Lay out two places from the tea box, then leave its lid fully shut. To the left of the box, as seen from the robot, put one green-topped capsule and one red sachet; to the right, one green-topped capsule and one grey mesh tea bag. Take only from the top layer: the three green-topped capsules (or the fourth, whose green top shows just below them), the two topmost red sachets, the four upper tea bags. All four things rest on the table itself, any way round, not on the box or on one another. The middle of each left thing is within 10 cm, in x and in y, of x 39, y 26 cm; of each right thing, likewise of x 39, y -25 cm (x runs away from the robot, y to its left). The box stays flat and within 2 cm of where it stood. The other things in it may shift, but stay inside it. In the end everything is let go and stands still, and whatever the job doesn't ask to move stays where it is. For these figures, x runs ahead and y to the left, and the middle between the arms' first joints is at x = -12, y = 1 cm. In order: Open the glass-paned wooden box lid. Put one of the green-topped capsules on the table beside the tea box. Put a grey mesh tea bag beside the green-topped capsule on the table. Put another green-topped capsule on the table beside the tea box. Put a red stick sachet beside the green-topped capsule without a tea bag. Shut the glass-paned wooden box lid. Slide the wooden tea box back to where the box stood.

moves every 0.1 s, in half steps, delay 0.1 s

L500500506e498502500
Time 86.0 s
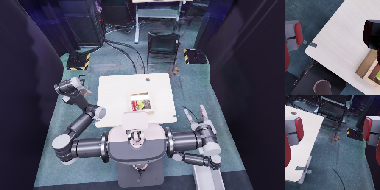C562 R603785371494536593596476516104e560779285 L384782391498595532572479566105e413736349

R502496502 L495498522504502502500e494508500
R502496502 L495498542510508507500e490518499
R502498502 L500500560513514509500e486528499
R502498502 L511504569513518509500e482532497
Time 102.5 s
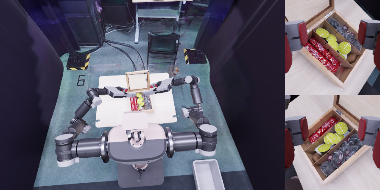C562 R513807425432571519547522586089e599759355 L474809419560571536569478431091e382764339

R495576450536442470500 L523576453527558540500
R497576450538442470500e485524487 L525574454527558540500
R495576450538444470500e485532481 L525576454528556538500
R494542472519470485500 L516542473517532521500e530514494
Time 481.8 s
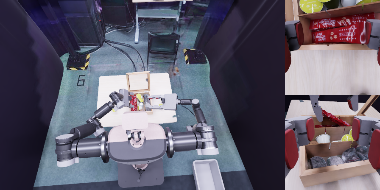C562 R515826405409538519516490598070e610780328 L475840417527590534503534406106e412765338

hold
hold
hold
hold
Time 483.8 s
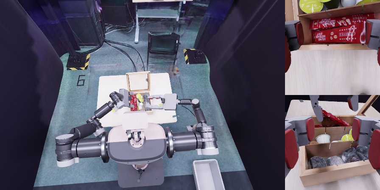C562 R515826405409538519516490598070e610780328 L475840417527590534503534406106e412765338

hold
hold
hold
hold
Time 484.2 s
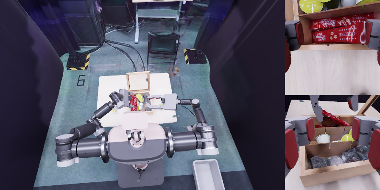C562 R515826405409538519516490598068e610780328 L475840417527590534503534406106e412765338

hold
hold
hold
hold
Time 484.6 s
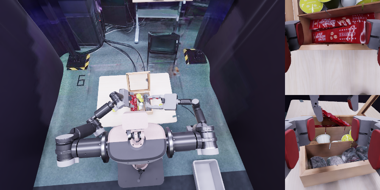C562 R515826405409538519516490598068e610780328 L475840417527590534503534406106e412765338

hold
hold
hold
hold
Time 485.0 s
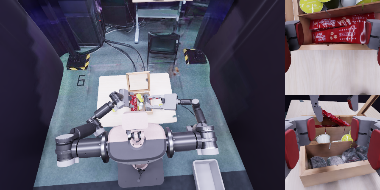C562 R515826405409538519516490598069e610780328 L475840417527590534503534406106e412765338

hold
hold
hold
hold
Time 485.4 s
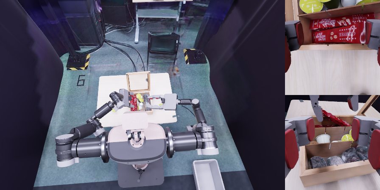C562 R515826405409538519516490598070e610780328 L475840417527590534503534406106e412765338

hold
hold
hold
hold
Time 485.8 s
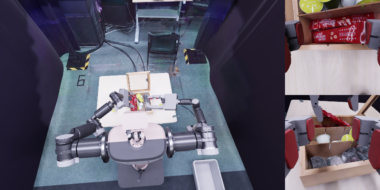C562 R515826405409538519516490598070e610780328 L475840417527590534503534406106e412765338

hold
hold
hold
hold
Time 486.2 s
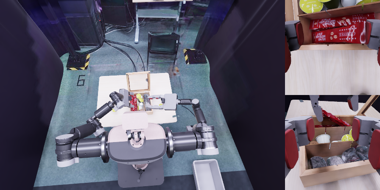C562 R515826405409538519516490598069e610780328 L475840417527590534503534406106e412765338

hold
hold
hold
hold
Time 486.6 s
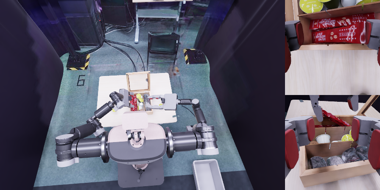C562 R515826405409538519516490598068e610780328 L475840417527590534503534406106e412765338

hold
hold
hold
hold
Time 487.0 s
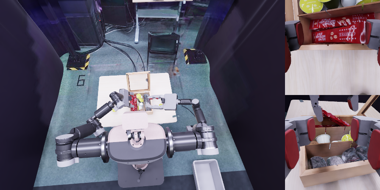C562 R515826405409538519516490598069e610780328 L475840417527590534503534406106e412765338

hold
hold
hold
hold
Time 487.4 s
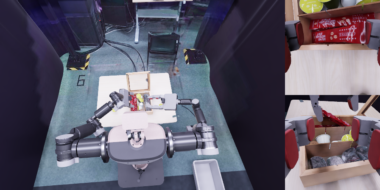C562 R515826405409538519516490598070e610780328 L475840417527590534503534406106e412765338

hold
hold
hold
hold
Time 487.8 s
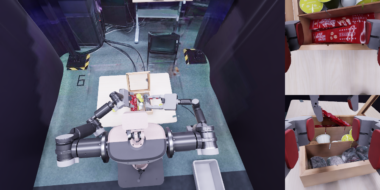C562 R515826405409538519516490598070e610780328 L475840417527590534503534406106e412765338

hold
hold
hold
hold
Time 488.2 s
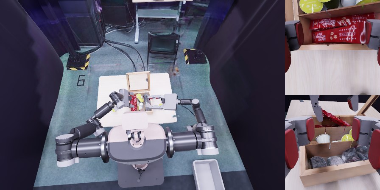C562 R515826405409538519516490598069e610780328 L475840417527590534503534406106e412765338

hold
hold
hold
hold
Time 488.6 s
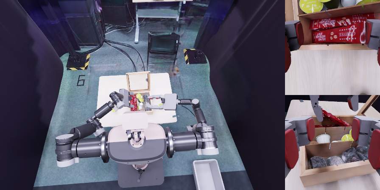C562 R515826405409538519516490598068e610780328 L475840417527590534503534406106e412765338

hold
hold
hold
hold
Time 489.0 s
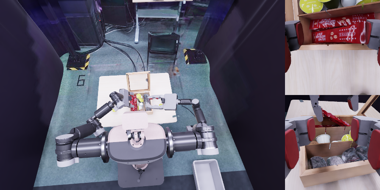C562 R515826405409538519516490598068e610780328 L475840417527590534503534406106e412765338

hold
hold
hold
hold
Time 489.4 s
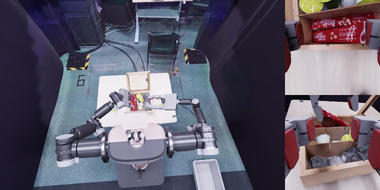C562 R515826405409538519516490598069e610780328 L475840417527590534503534406106e412765338

hold
hold
hold
hold
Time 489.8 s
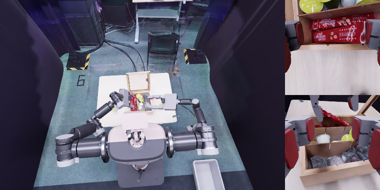C562 R515826405409538519516490598071e610780328 L475840417527590534503534406106e412765338

hold
hold
hold
hold
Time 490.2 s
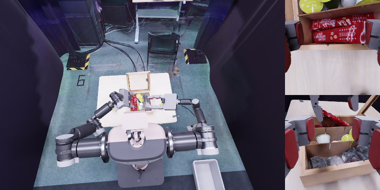C562 R515826405409538519516490598069e610780328 L475840417527590534503534406106e412765338

hold
hold
hold
hold
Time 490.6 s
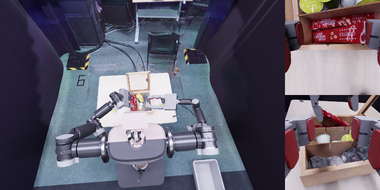C562 R515826405409538519516490598068e610780328 L475840417527590534503534406106e412765338

L500498498
hold
hold
L500498498e486496507
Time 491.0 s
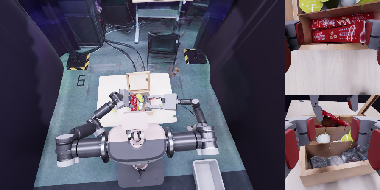C562 R515826405409538519516490598070e610780328 L475840417526590533503534406106e411765338

L500498496e486496507
hold
L500498496
hold
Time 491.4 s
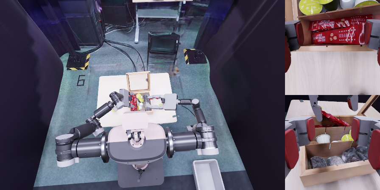C562 R515826405409538519516490598071e610780328 L476839416527590533503534406106e410764339

hold
hold
hold
hold
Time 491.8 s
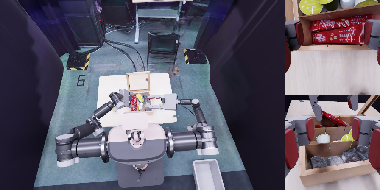C562 R515826405409538519516490598070e610780328 L475839416527590534503534406106e410764339

hold
hold
hold
hold
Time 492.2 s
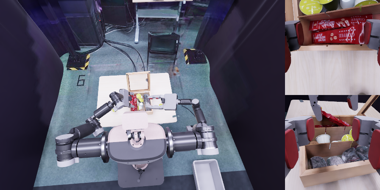C562 R515826405409538519516490598069e610780328 L476839416527590533503534406106e410764339

hold
hold
hold
hold
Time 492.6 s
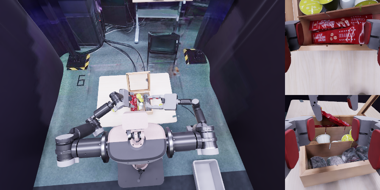C562 R515826405409538519516490598068e610780328 L476839416527590533503534406106e410764339

hold
hold
hold
hold
